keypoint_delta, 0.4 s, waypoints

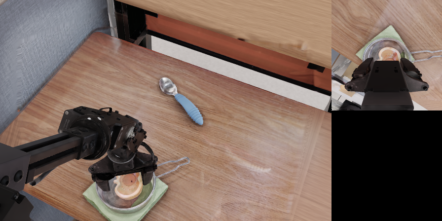R -65 557 274, -3 100 5, 98 2 19, 55. Camera 607, 0 81 59, 100 0 0

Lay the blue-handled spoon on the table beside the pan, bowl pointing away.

R521467536524503502487499503
